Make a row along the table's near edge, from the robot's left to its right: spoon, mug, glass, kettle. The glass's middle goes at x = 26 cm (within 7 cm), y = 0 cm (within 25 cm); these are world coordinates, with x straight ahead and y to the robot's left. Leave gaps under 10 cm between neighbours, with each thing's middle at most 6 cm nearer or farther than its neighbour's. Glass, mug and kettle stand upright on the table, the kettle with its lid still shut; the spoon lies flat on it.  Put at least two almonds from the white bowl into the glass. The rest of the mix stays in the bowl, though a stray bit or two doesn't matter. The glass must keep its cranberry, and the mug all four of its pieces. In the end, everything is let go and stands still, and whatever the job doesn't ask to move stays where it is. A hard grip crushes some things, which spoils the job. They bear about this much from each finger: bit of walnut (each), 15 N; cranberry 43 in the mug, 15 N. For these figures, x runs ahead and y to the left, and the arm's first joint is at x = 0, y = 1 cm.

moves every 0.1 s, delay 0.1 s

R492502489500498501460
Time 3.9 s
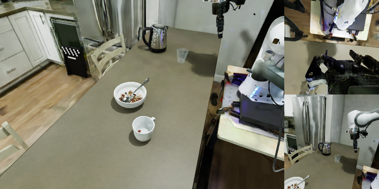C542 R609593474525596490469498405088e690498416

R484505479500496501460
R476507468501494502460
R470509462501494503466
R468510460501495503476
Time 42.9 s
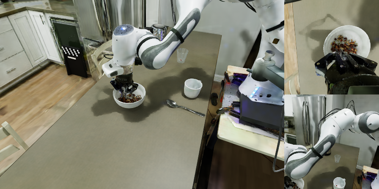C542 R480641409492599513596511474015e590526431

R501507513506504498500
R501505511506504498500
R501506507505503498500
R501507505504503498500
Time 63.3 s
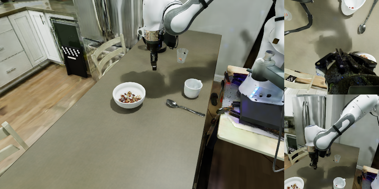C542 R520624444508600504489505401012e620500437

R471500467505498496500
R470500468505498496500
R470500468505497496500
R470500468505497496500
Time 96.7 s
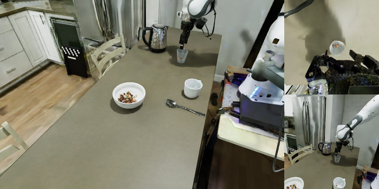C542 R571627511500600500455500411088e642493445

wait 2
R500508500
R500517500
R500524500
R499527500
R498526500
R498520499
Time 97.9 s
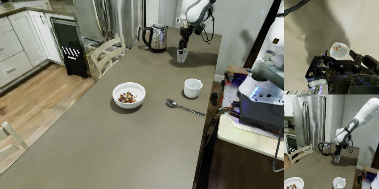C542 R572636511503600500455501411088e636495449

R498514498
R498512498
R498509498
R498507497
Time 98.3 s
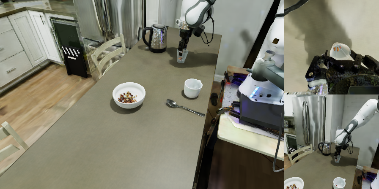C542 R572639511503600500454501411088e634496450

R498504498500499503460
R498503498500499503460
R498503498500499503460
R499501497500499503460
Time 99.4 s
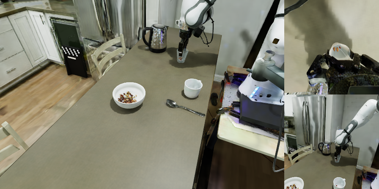C542 R571639511502600500454501411077e634496450

R501500497
R501500497
R502501497
R502501497
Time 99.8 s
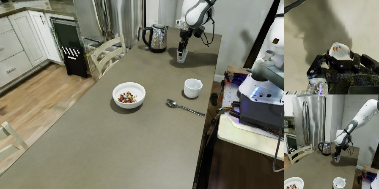C542 R571639511500600500455500411077e634496450

R501501498
hold
hold
hold
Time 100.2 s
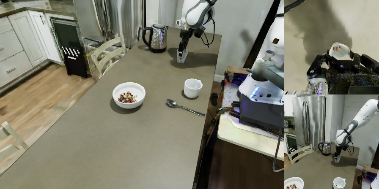C542 R571639510500600500455500411077e635495449

hold
R501487501
R501474501
R503458494
R505444488
R508449476
R513460465
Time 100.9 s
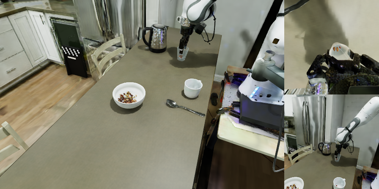C542 R571632508499600499455498411077e640494446

R517475456
R519486452502501498490
R519490451502501498490
R517490452502501498490
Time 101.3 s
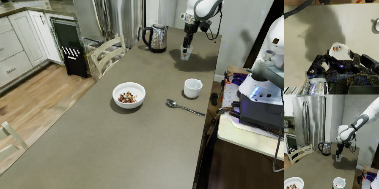C542 R573626498499600498456498410077e649491439

R516489454503501499490
R515488455503501500490
R514488455503501500490
R514488456503501500490
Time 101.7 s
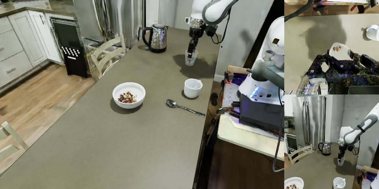C542 R578627483500600498456498410077e658490433

R513488455503502500490
R513489454
R513492454
R512494453
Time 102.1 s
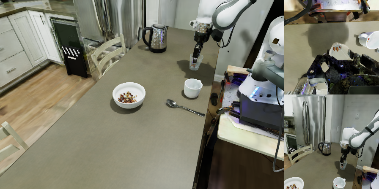C542 R582627468501600500456500410077e668491426

R508494466
R505502476
R502509484
R499514487
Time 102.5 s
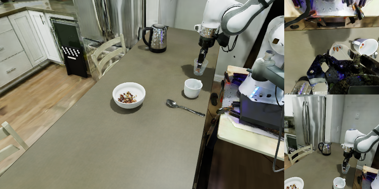C542 R586628458501600500456501410077e674492423

R495516490
R492516493
R490514496
R489511497
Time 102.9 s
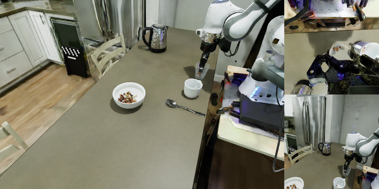C542 R588634455501600501456501410077e672492424

R488509498
R488505498
R488505498
R488505498
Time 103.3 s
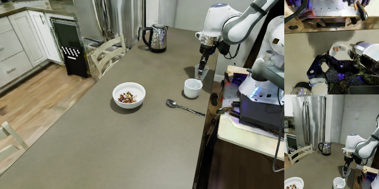C542 R588637455501600501456501410077e667491426

R488506498
R489504497
R489502497
R489499497500501501514
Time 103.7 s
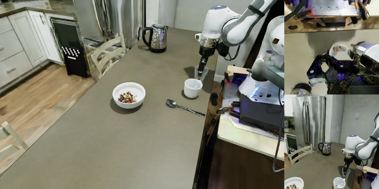C542 R588639455501600501456501410077e664491427

R490499497500501501511
R490499497500501501511
R490499497500501501505
R491499498
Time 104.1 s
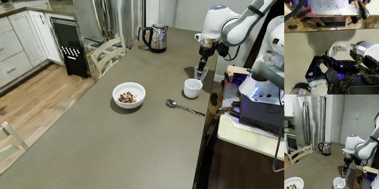C542 R588639455501600501456501410088e664491427

R493499499
R495499501
R497500501
hold
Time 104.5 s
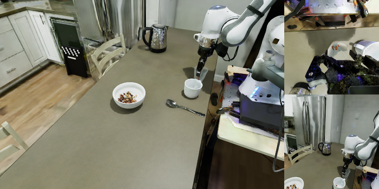C542 R586639454500600501455501411088e663490427

hold
hold
hold
hold
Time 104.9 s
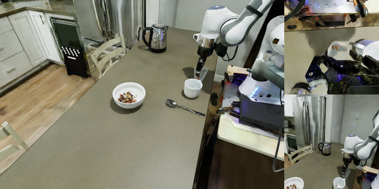C542 R585639455500600500455500411088e663490428

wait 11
R501486501500498500500
R501472501500495500500
R498454505500492500500
R494440509500489500500
R487444518500489500500
R482454525500489500500
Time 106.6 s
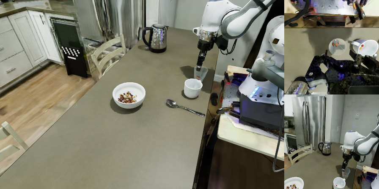C542 R583629456500600501461501408088e671492425

R479467531499489499500
R477477535499490498500
R476481538499490497500
R474484540499490496500
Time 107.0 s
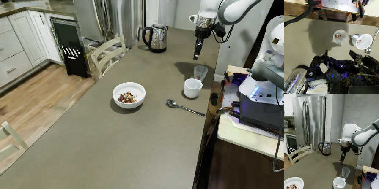C542 R577617464496600501470500405088e676492425

R473485541499490495500
R472485542499490495500
R471485542499490495500
R471485542499490496500
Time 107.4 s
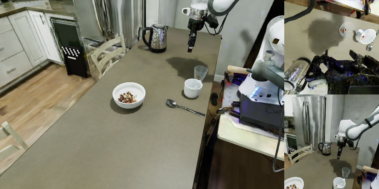C542 R569611475496600501478501402088e668491429

R471486542499490496500
R471487542499490496500
R470488542499490496500
R469489541499491496500
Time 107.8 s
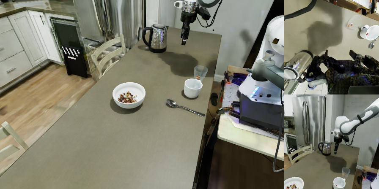C542 R561606486497600502487501401088e660490434

R468491541499491496500
R468492541498490496500
R467493541498490496500
R466494541497490497500
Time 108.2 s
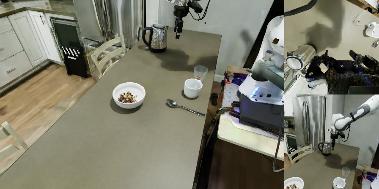C542 R553602497498600503495503400088e650491438

R465496540497490497460
R464497539496490498460
R463499538496490498464
R462500538496490498474
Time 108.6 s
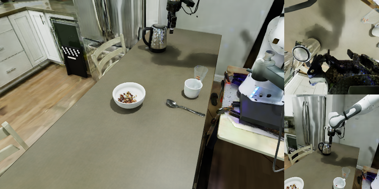C542 R546599508499600504503504400074e641493442

R462501538496490498484
R461502538495490499494
R461504539495490499500
R461505539495490499500
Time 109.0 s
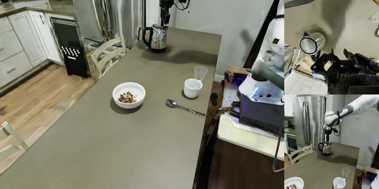C542 R537597519499600504512504401047e631497448

R460506539496490499500
R460507538496490499500
R468508527495493499500
R470509524495493500500
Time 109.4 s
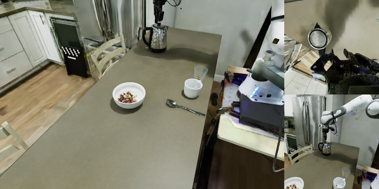C542 R528597533500600505521505402047e619504455

R472508521495493500500
R473507519495493501500
R477507514495495501500
R479507512494495501500
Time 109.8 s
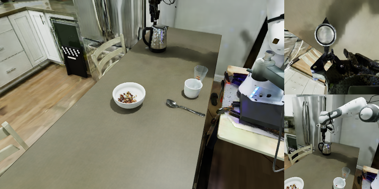C542 R522597540501600505526505404047e613510460

R481507509494495501500
R482507508494496501500
R484507507495496501500
R485507506495496501500
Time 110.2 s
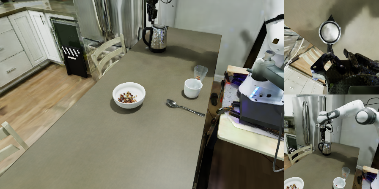C542 R519597544501600505529504404047e609514463

R486507505495496501500
R486507505494496501500
R488508503494497501500
R489508501494497502500
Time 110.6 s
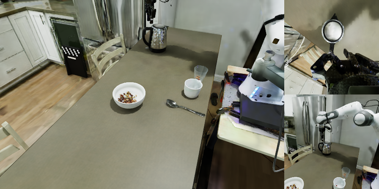C542 R517597546502600505530504405047e607517465

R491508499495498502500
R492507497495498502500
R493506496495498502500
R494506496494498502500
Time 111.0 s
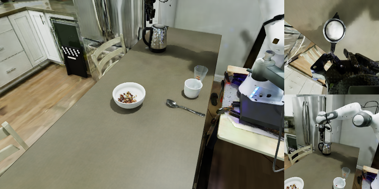C542 R516598547502600505531504405047e606519466

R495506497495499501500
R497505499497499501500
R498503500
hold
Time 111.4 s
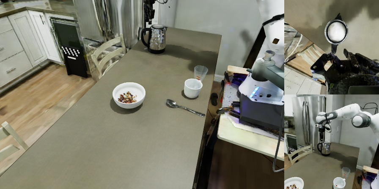C542 R515599546500600500532500405047e606520468

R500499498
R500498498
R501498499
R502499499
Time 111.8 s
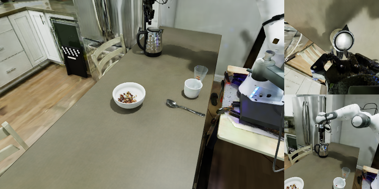C542 R514600546499600500533500406047e606521468

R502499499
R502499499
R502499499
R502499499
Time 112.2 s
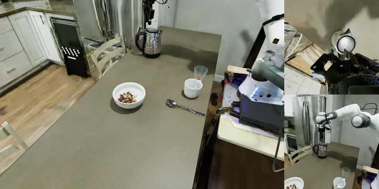C542 R514600546499600500533500406047e606521468

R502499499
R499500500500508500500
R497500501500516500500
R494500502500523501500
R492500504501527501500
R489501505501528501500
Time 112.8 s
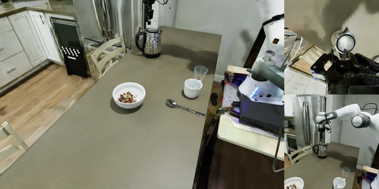C542 R514599546499600499520500402047e605521468

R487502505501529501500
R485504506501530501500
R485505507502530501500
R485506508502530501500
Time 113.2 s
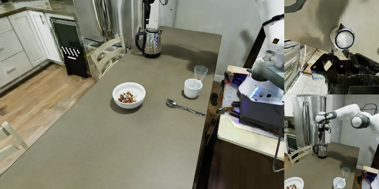C542 R512599547497600499492499400047e605522468

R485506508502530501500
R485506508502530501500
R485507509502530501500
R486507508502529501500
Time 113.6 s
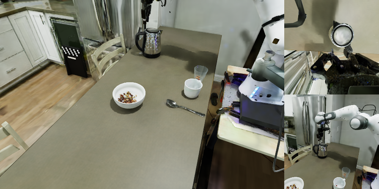C542 R510599547497600500463499407047e603524468

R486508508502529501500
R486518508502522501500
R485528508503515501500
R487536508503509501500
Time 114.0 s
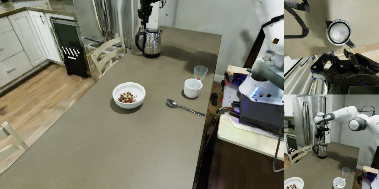C542 R508601548496600500442498419047e601526468

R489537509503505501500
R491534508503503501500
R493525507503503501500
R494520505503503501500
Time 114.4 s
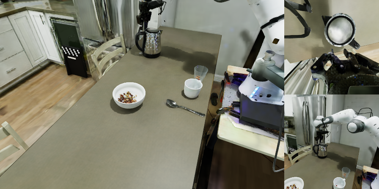C542 R506610549497600501439499421047e599529469

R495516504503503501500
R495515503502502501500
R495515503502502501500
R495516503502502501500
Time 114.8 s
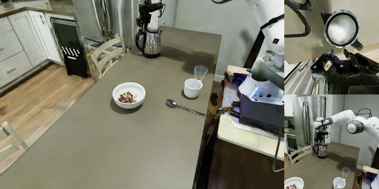C542 R506614549497600501438499421047e598531469

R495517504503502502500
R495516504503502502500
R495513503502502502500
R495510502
